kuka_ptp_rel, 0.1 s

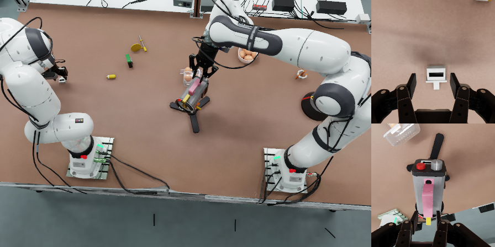R joints 33 7 17 -106 27 106 70, 286 -19 329, -42 24 -88, -49 -87 -1, 36. L joints 13 16 18 -142 -16 157 -145, 408 774 43, 2 -1 -100, -15 99 -1, 60. Camera -302 10 1276, 36 1 -93, 6 -100 1

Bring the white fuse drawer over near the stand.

R: GRIP(36.5)
L: PTP_REL {A1 0.19, A2 0.49, A3 -0.31, A4 0.11, A5 -0.40, A6 0.37, A7 0.27}
L: GRIP(59.5)
